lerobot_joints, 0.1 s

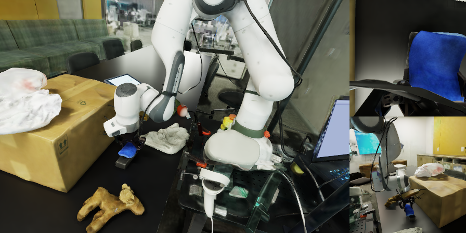R joints -1 39 14 -128 -59 158 -30, 467 121 71, 6 -19 -98, -99 -11 -4, 62. Camera 185 661 647, 16 -84 -52, -95 -28 16
{"j1.pos": -0.7, "j2.pos": 38.7, "j3.pos": 13.8, "j4.pos": -128.0, "j5.pos": -58.7, "j6.pos": 157.7, "j7.pos": -29.6, "grip.pos": 68}

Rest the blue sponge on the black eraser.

{"j1.pos": 1.1, "j2.pos": 40.5, "j3.pos": 12.5, "j4.pos": -125.5, "j5.pos": -60.0, "j6.pos": 157.7, "j7.pos": -27.3, "grip.pos": 25}
